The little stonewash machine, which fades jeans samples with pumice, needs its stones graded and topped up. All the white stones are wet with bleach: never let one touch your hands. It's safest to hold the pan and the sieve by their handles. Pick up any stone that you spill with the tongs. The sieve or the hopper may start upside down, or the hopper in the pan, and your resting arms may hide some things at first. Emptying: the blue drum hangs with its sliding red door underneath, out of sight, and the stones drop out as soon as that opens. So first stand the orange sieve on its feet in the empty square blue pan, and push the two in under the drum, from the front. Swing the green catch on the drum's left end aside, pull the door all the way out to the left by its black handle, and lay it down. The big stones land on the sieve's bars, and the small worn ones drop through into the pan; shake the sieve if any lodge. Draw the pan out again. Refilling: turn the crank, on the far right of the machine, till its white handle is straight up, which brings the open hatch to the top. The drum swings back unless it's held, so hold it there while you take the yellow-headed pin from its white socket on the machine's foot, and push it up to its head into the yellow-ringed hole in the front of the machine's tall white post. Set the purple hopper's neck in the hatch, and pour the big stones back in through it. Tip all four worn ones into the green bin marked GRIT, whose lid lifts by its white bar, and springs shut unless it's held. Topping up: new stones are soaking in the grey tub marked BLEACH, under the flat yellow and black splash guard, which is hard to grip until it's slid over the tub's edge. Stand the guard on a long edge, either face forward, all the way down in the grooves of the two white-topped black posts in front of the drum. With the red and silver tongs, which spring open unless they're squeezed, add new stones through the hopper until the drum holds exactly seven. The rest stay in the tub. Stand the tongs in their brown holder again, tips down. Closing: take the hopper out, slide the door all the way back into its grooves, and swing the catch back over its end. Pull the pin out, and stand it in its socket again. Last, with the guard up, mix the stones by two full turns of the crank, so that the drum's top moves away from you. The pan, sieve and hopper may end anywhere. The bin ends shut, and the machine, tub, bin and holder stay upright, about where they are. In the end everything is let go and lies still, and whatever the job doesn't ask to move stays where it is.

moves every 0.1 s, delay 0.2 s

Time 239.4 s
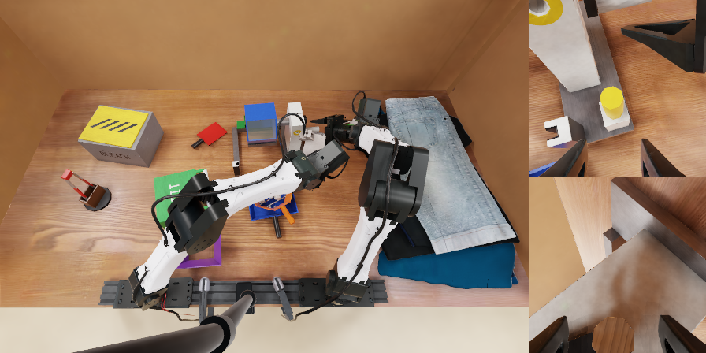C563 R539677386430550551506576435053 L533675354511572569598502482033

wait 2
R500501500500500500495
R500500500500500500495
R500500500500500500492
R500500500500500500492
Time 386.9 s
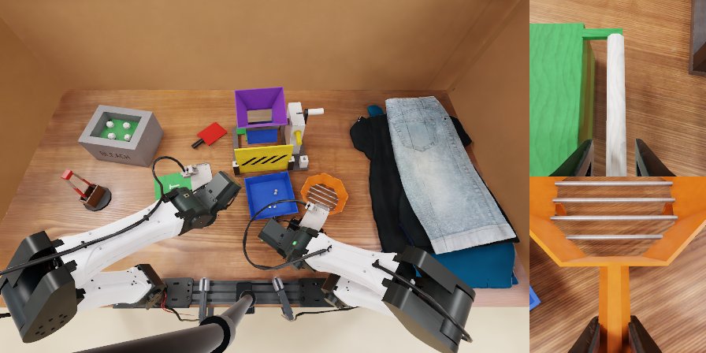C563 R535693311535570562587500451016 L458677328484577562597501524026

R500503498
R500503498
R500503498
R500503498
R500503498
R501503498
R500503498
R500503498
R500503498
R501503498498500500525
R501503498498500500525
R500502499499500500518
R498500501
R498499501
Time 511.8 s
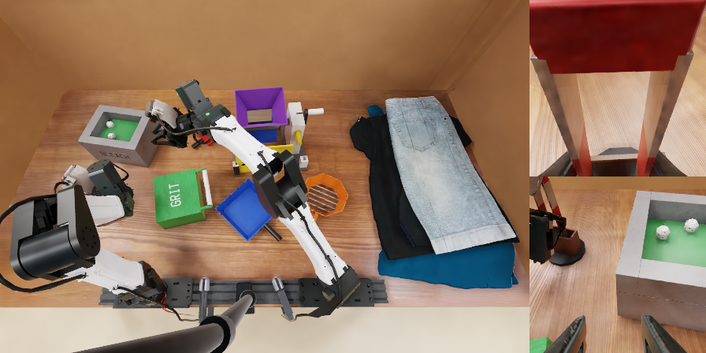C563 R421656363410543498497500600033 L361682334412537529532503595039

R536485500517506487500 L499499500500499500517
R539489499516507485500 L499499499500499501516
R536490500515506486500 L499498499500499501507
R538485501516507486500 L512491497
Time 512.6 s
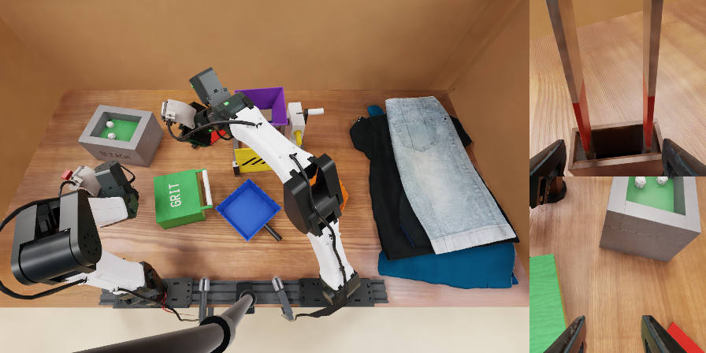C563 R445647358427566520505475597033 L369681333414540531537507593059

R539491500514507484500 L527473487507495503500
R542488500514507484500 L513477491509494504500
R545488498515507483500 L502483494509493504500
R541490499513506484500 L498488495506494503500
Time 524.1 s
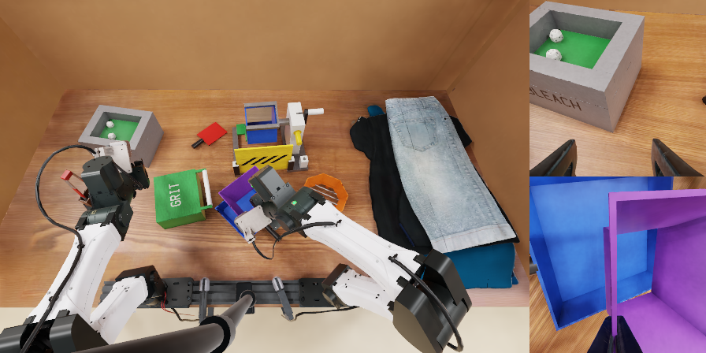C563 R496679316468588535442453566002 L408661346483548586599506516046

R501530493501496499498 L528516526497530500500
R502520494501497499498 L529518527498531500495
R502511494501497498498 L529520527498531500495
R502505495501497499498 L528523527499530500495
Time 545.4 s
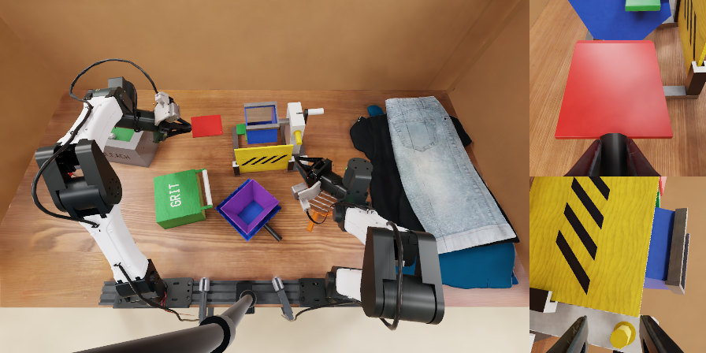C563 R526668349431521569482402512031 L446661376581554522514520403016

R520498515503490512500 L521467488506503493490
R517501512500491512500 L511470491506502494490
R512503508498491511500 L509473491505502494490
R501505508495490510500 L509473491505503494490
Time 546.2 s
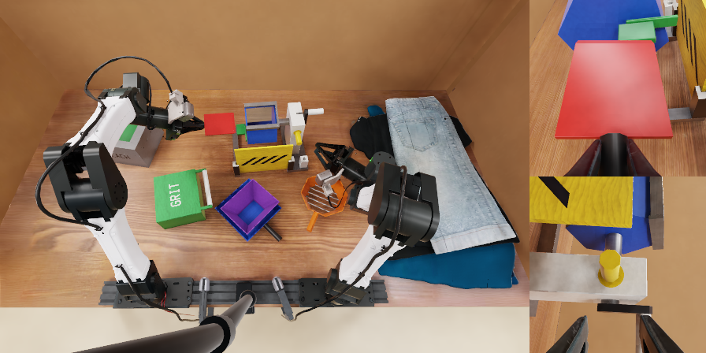C563 R538666361423501564496400497031 L453659375582553521511522403016

R487505505496492504500 L509473491506503494490
R487506505495492504500 L509472491506503494490
R488507504495493504500 L509472491506503494490
R489506502496494503500 L509472491507503494490
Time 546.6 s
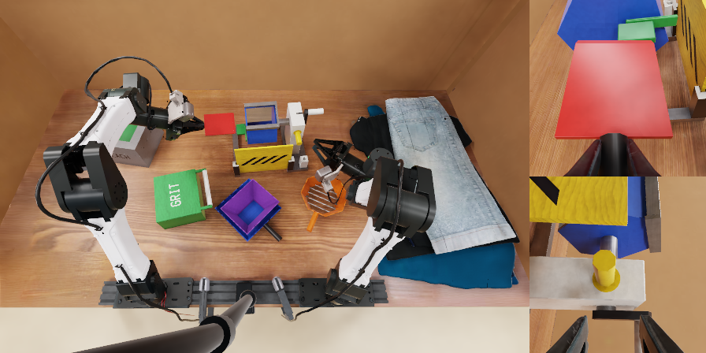C563 R537666363420500560498400497031 L453660375582553521511521403016

R490507500495495503500 L508472491507503495490
R491507499495495502500 L508472491507504495490
R492507498496496502500 L508471492507504495490
R493507498496496502500 L508471492507504495490
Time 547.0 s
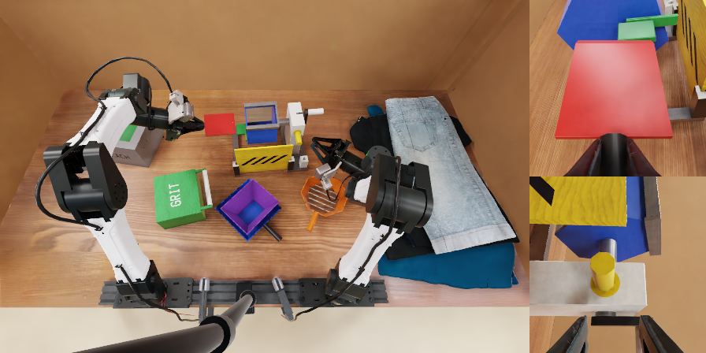C563 R536665364419499559499400497031 L453660375582553521511521403016

R493507498496496502500 L508470493507503495490
R493507498495496502500 L508470493508503495490
R493507498496496502500 L508470493508504495490
R493507498496496502500 L508470493508504495490
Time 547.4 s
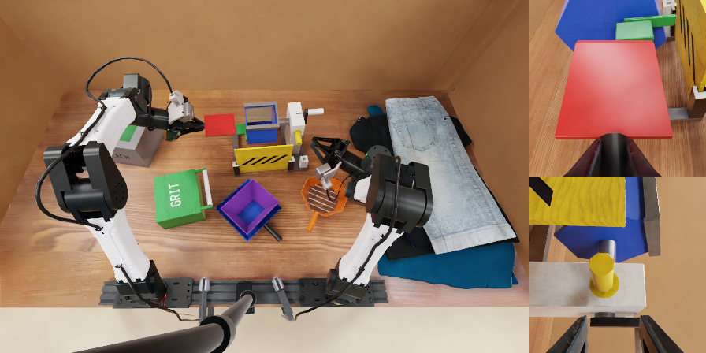C563 R536665364419499559499400497031 L453660375582553521511520403016

R493507498496496502500 L508470493508504495490
R493507498496496502500 L508470494508503495490
R493507499496496502500 L508470494508503495490
R493507499495496502500 L508470493508504495490
R493507499496497502500 L508470493508504495490
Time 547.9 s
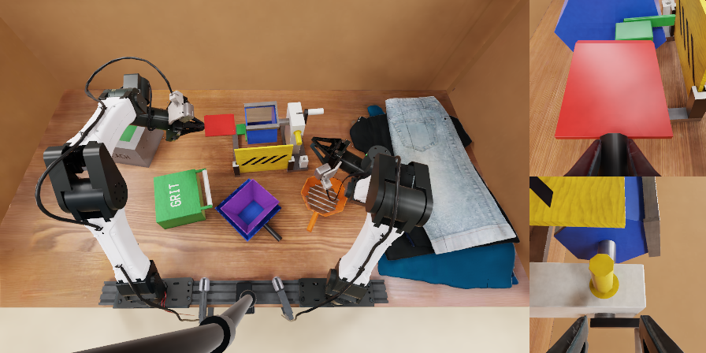C563 R536665364419499558499400497031 L453660375582553521511520403016

R493507498496497502500 L508470494508503495490
R493507498496497502500 L508470494508503495490
R493508498495497502500 L508470494508504495490
R493508498495497502500 L508470494508503495490
R493508498495497502500 L508470494508503495490
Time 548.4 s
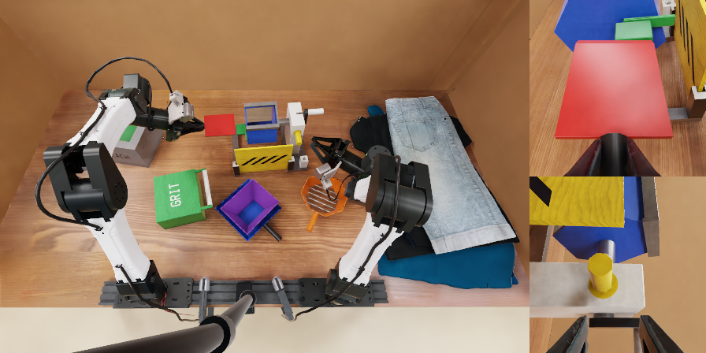C563 R536665364419498558499400496031 L453660375582553521511520403016

R493508498495497502500 L508470494508503495490
R493508498495497502500 L508470494508503495490
R493508498495497502500 L508470494508503495490
R493508498495497502500 L508470494508503495490
R494507498496497501500 L507473494507503495490
R497505499497498501500 L506482495505503495490
R498502499 L504493497502502497490
L503499498
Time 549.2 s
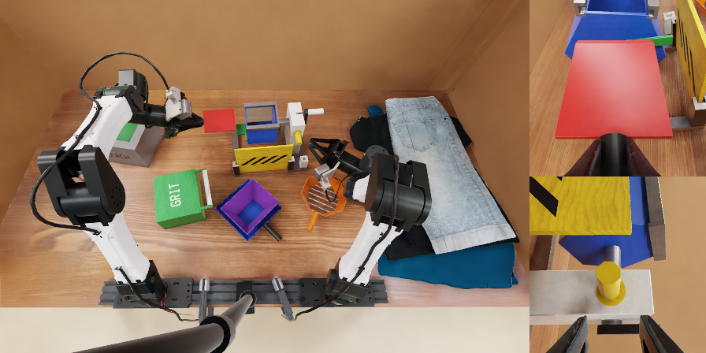C563 R534667364418499557501400500031 L454653374584549523511526404016

L503500498
L502500498
L507512501498502498490
L510520504497503497490
L513528505494503497490
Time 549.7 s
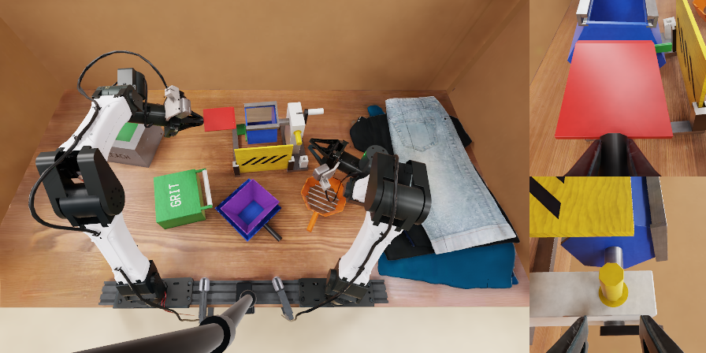C563 R534667364418500557501400501031 L454652374584548524511528405016

L512531503492503497490
L509528501492502497490
L506520500494501498490
L506509499496501498490
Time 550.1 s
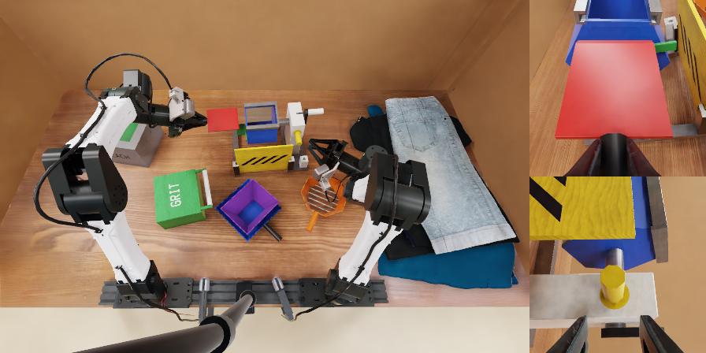C563 R534667364417500556501400501031 L456656376585548522510526404016

L508502497498501498490
L509495497500502498490
L510488495502502499490
L508488495
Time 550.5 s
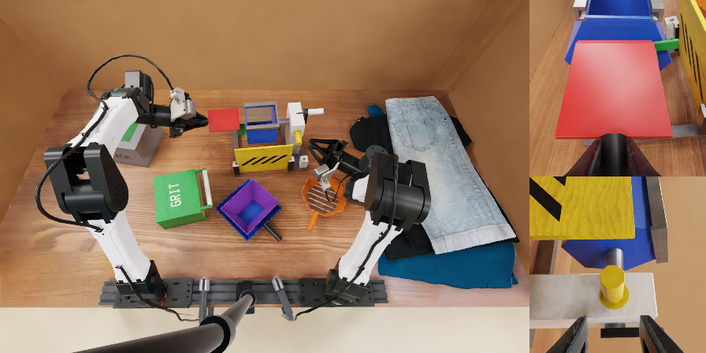C563 R534667364417499556501400500031 L457656376585547522510526404016

L506489496
L505494497
L504498498
L504498498
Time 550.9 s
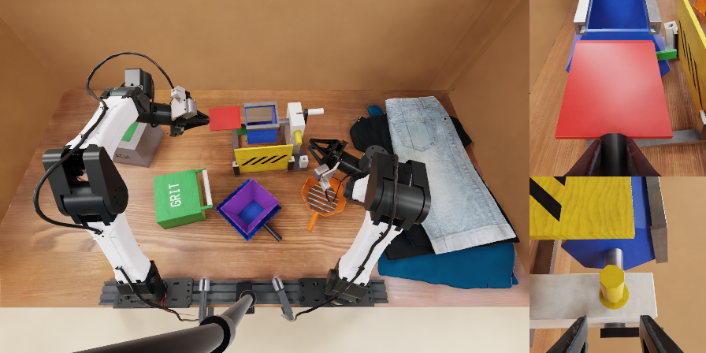C563 R534667364417499556501400500031 L458653375585547522509528405016

L505498498
L505498498
L504498498
L504498498
L504498498
L504498498
L504498498
L504498498
L504498498
L504498498
L503498498
L502499499
hold
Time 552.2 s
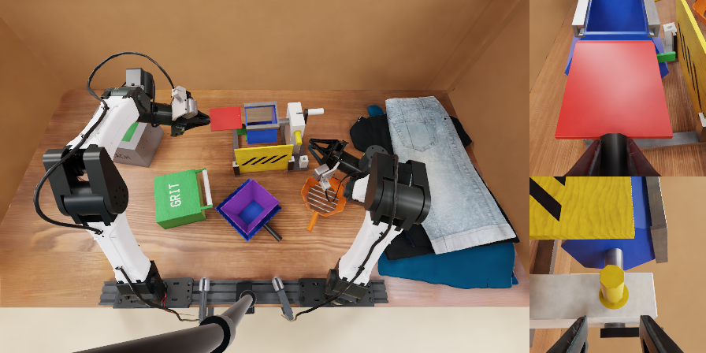C563 R534667364417499556501400500031 L459653375586547521509528404016

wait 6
L503499499
L506499500
L508499500
L508501500
L508503500
L507504500
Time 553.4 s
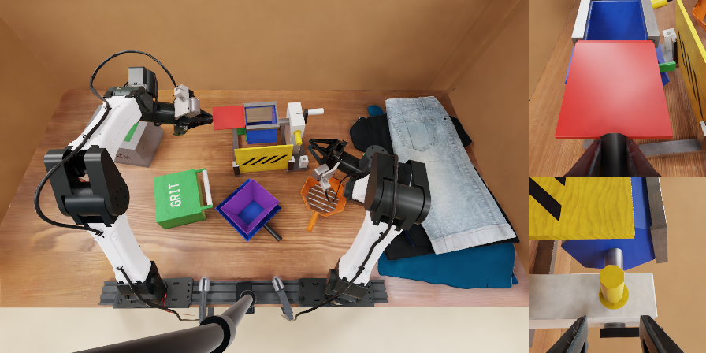C563 R534667364417499556501400500031 L461652375586546521508529405016

L507504499
L507504499
L507504499
L507504499
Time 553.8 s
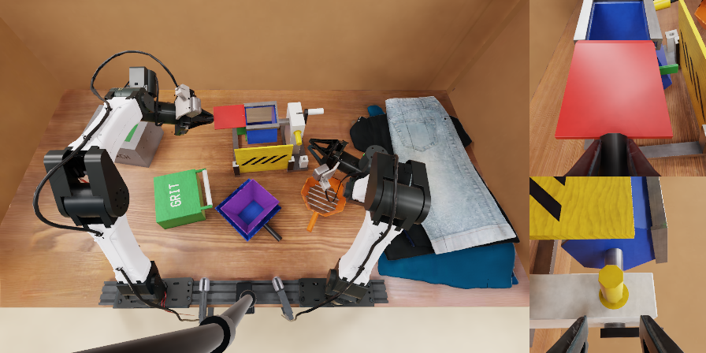C563 R534667364417499556501400500031 L461652375586546522510529405016

L507504499
L507504499
L507504499
L507505499
L507506499498501500490
L507507499497501500490
L507507499497501500490
L507507500497501500490
L507507500
L507507500
L507507500
L507507500
L507507500
L507507500
L507507500
L507507500
L507507499
L507507500
L507509499
L507510499
L507510499
L507510499
L506510498
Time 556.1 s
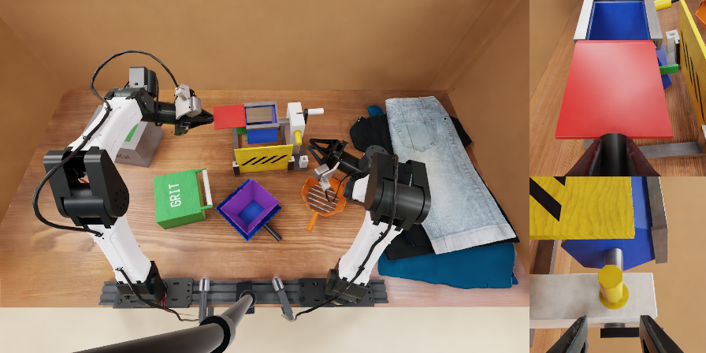C563 R534667364417499556501400500031 L462652375586546523510528405015

L506510498
L506509498
L506509498
L506508498
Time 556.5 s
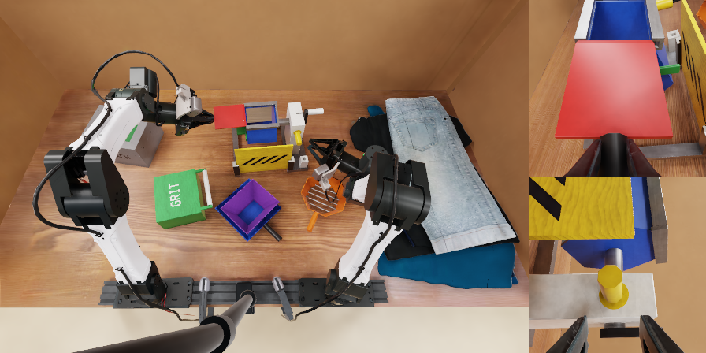C563 R534667364417499556501400500031 L462652375586546523511527404016

L506509498
L506509498
L506509498
L506508498
L506508498
L491506497
L478505496
L478503498
L471500505506501500490
L464498509506499500490
L462498509505499500490
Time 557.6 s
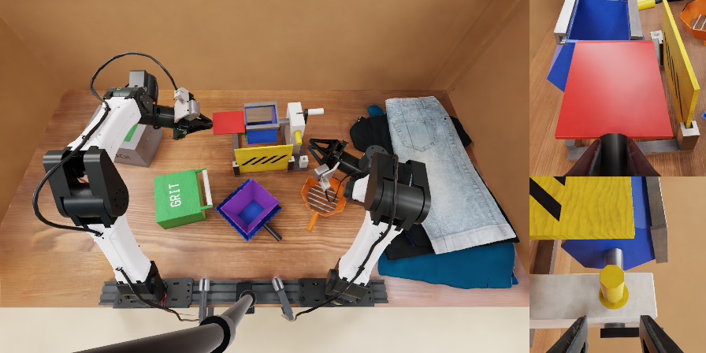C563 R534667364417499556501400500031 L460653371587547518508523403016

L469500510505499500490
L483501511505500500490
L494502510504500500490
L498502510
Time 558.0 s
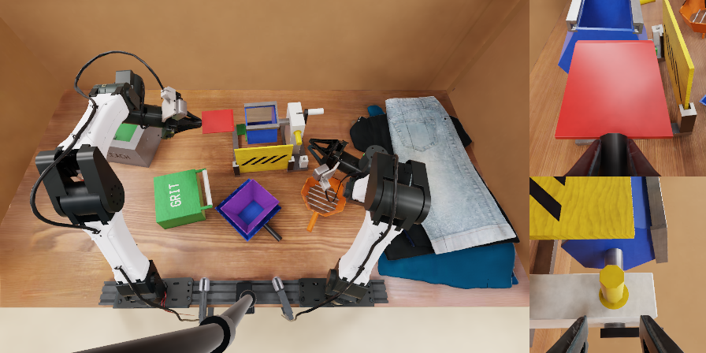C563 R534667364417499556501400500031 L453652371586546519508525403016

L499503509
L501504507
L500504506
L500505505497497500490
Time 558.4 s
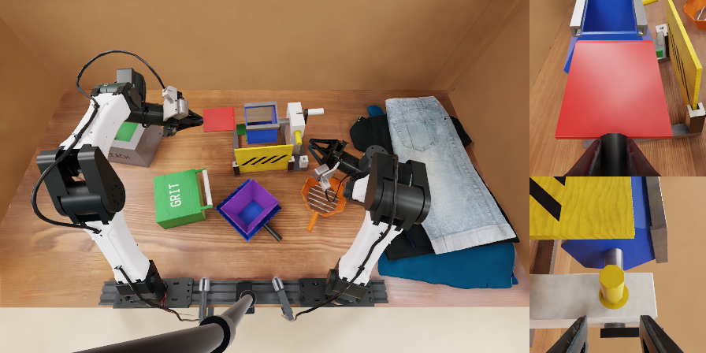C563 R534667364417499556501400500031 L455651373587546520506529405016

L497506504497497500490
L495506503497497500490
L492505503498497500490
L491504503498497501490
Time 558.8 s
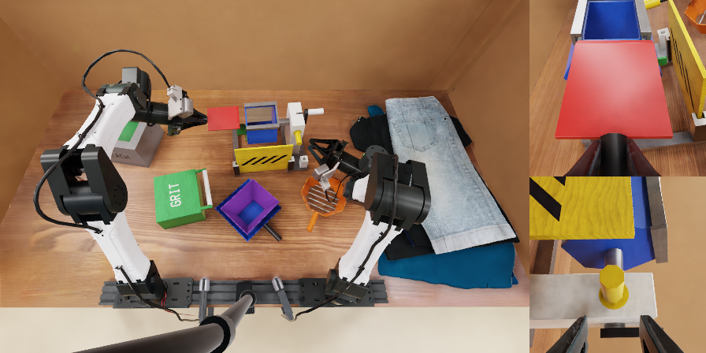C563 R534667364417499556501400500031 L457651374587545519507528404016

L491504502
L491503503
L491503503
L491503503
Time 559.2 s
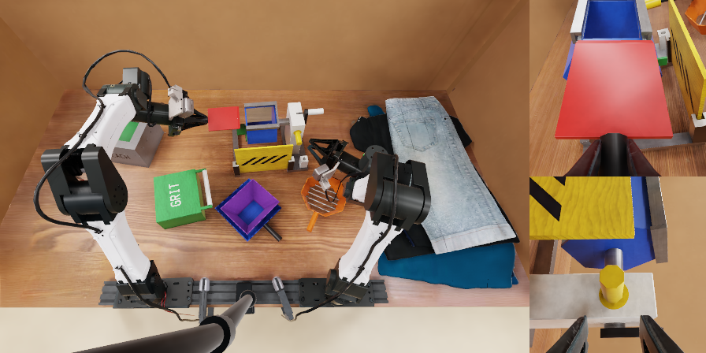C563 R534667364417499556501400500031 L457652374587546520507527404016

L490503503
L490503503
L491503503
L491503503
L491503503
L491503503
L491503502
L493503502
L494502502
L494502502
L494502502
L494502502
L494502502
L495502502
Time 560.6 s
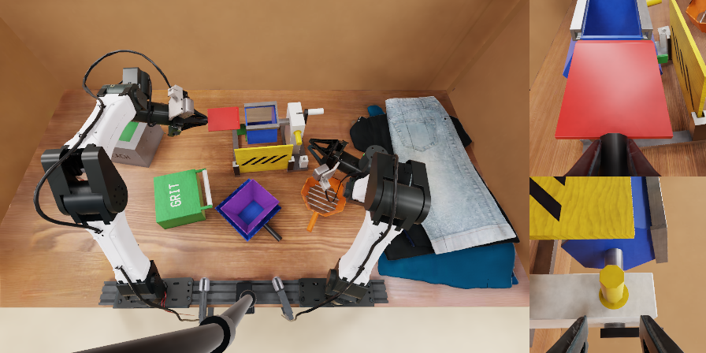C563 R534667364417499556501400500031 L457652374586546520507527404016

L497501501
hold
hold
hold
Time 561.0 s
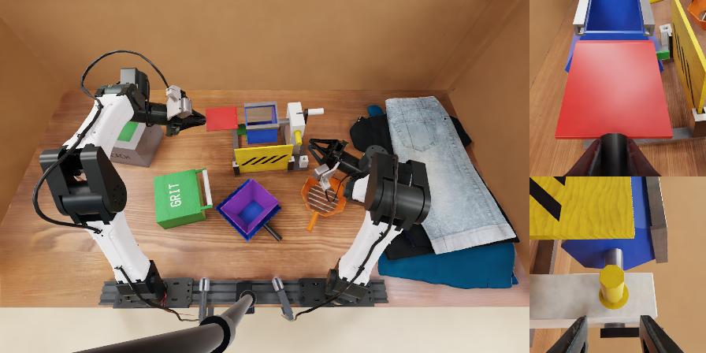C563 R534667364417499556501400500031 L456652374586546520508527404016

L503502502
L505503502501500499490
L507503502
L509505500
L511505499
L512504498
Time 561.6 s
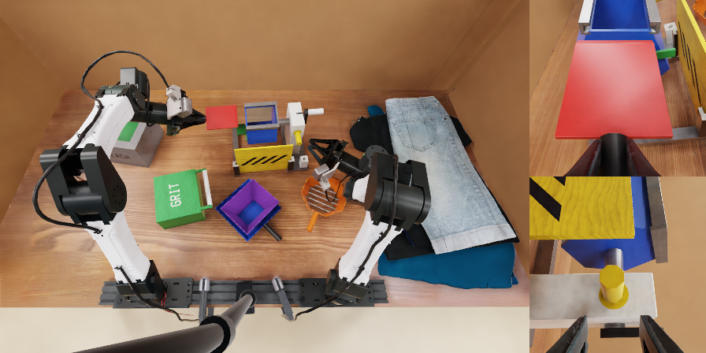C563 R534667364417499556501400500031 L456653376586546523510529405016

L511504497
L508502497
L507502497
L506502497
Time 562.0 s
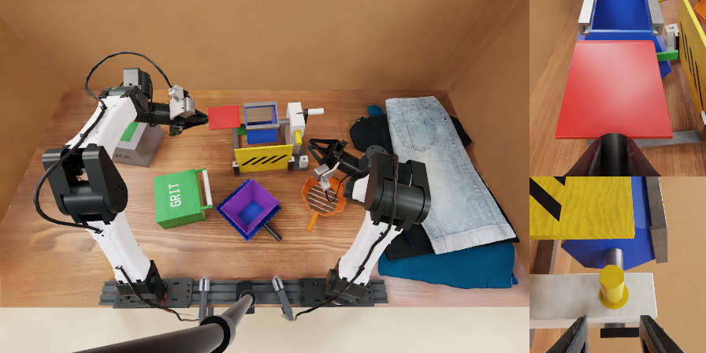C563 R534667364417499556501400500031 L457653376586546522510528404016

L506502497
L506502497
L506501497
L506501497
L506501497
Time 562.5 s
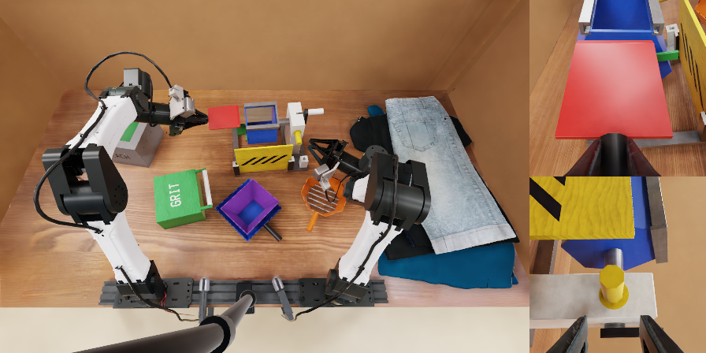C563 R534667364417499556501400500031 L457653376586546522510527404016

L505501498
L504500498
L504499498
L504499498
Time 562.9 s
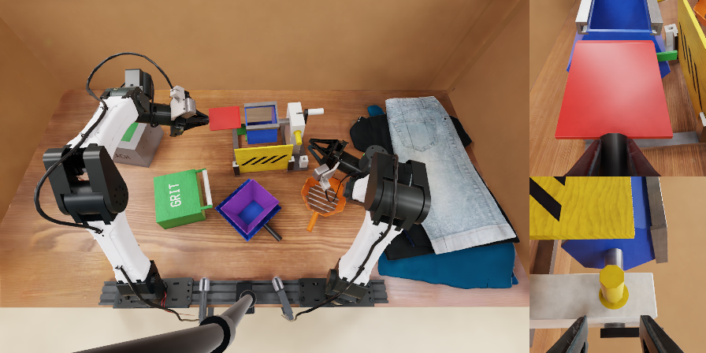C563 R534667364417499556501400500031 L458654375586546522510527404016

L504499498
L504499498
L504499498
L503499498
L502499499
L501498499
L501498499
L501498499
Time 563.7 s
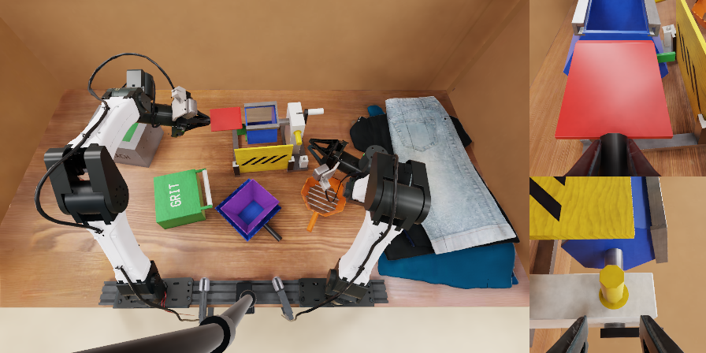C563 R534667364417499556501400500031 L459654375586546521509527404016

L501497499
L500497499
L500497499
L500497499
L502495499502500499490
L503493498503501499490
L503492497
L502490497
L501490498
L501491498
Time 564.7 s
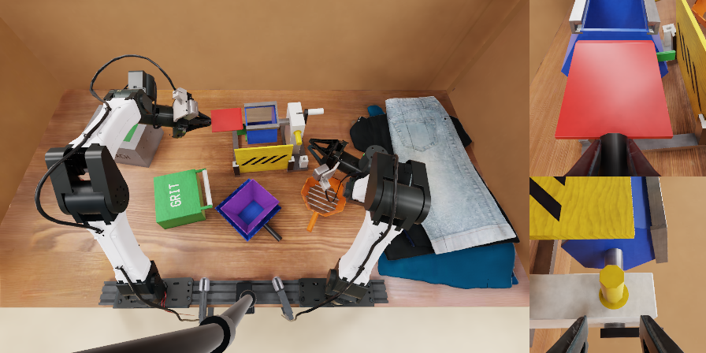C563 R534667364417499556501400500031 L459655375586546521509527404016

L501491498
L501491498
L501491498
L501491498
L501492498
L501494498
L501497499
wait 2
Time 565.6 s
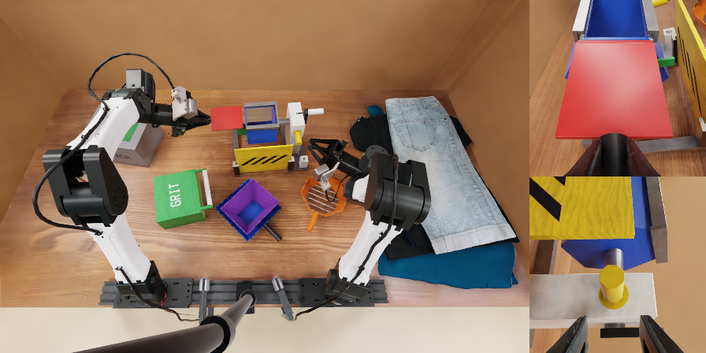C563 R534667364417499556501400500031 L459653375587545522509529405016

hold
L497511501497500500490
L495521502494500499490
L493528503493500499490
L493530504493500499490
L493528504493500500490
L493522504495499500490
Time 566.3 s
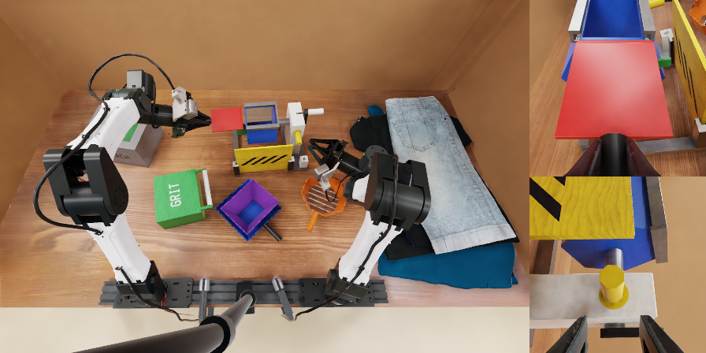C563 R534667364417499556501400500031 L459655374587545519508525404016

L495510504498499500490
L497501504501499500490
L498494503503499500490
L499488502504499500490
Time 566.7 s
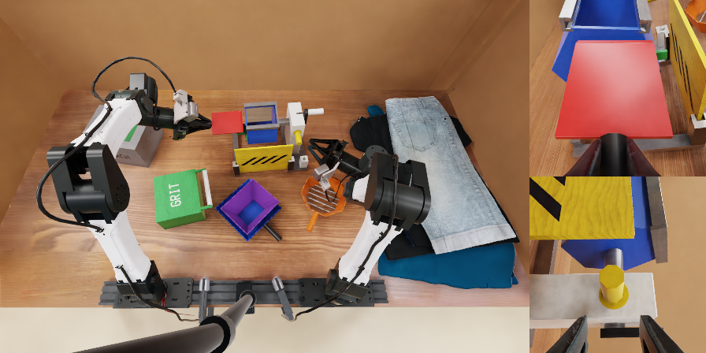C563 R534667364417499556501400500031 L459656374587545519508524403016

L498489501503499500490
L498492501
L498497502
L498500502
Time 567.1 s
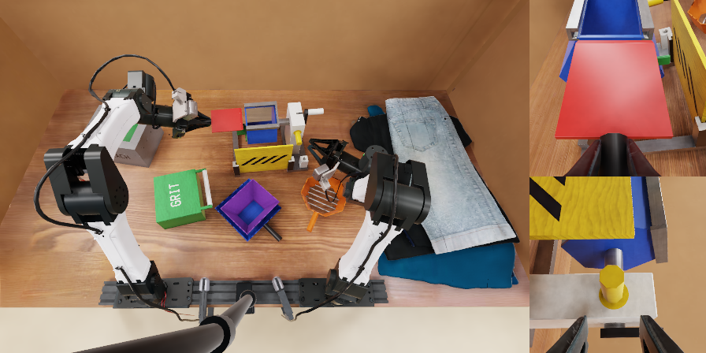C563 R534667364417499556501400500031 L459653374587545520508528404016

L497500502
L497500502
L498500502
L498500502
L497500502
L498500502
L498500502
L497500502
L498500502
L498500502
L498500502
L498500502
L497500502
L498500502
L498500501
L498500501
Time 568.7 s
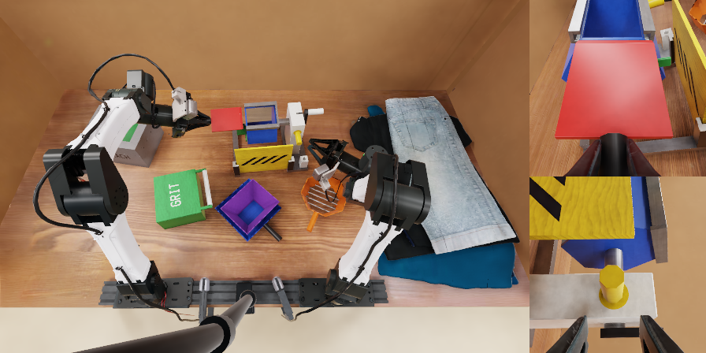C563 R534667364417499556501400500031 L459653374587544521508528404016

L498500501
L498500501
L498500501
L498500501
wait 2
L503500501
L506499501500499501490
L506499501
L508500499
L510502500
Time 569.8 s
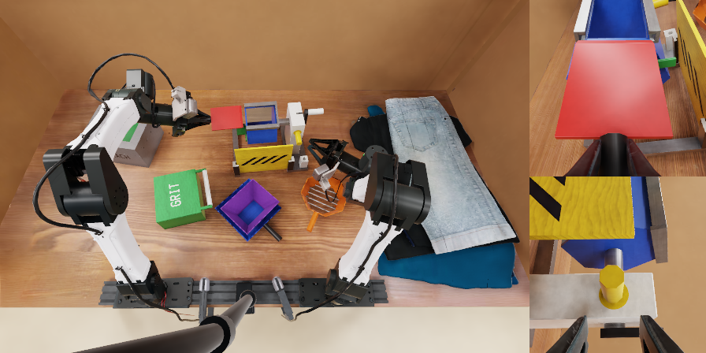C563 R534667364417499556501400500031 L460653375587544522509529405016

L509503500
L507504499
L504504498
L504503498
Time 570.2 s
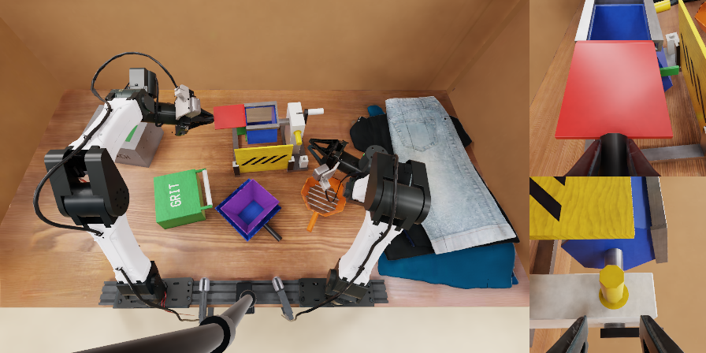C563 R534667364417499556501400500031 L462652375587544522510529405016

L504503499
L504503499
L504503499
L504503499
L504503499
L504503499
L504503499
L504502498
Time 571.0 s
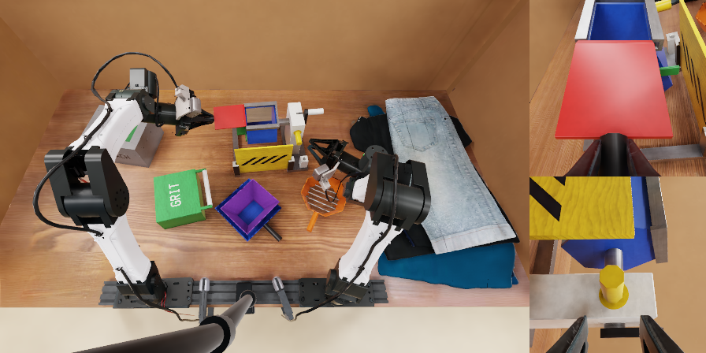C563 R534667364417499556501400500031 L462652375587545523510528405016

L503501498
L504501498
L504501498
L503501498
